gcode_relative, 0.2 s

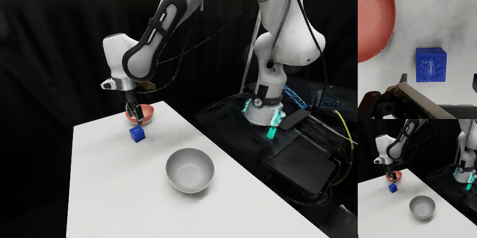R 569 -275 113, -2 -1 -100, -17 99 -1, 84. Camera 664 286 472, -43 -71 -56, -85 53 -3

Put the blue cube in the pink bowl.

G91 G1 X0.0 Y-2.8 Z-5.2 A0.0 B0.1 C0.2 S84.2
